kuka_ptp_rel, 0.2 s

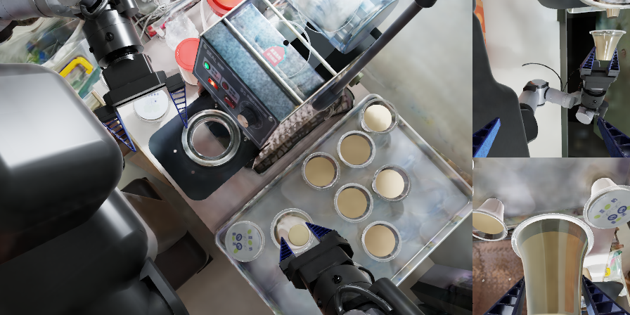R joints 16 -77 -30 -120 -110 81 27, 261 -296 226, 13 46 -88, -98 18 -5, 56. L joints -15 58 -13 -131 128 64 -23, 180 15 315, -26 -93 -25, 96 -26 0, 102. Camera 191 -191 951, 11 13 -99, 76 -65 0

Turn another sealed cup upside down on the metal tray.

R: PTP_REL {A1 0.52, A2 0.92, A3 4.49, A4 6.02, A5 5.19, A6 -4.95, A7 3.44}
R: GRIP(53.3)
L: PTP_REL {A1 0.23, A2 -0.09, A3 0.22, A4 -0.03, A5 0.10, A6 -0.15, A7 0.13}
L: GRIP(103.4)
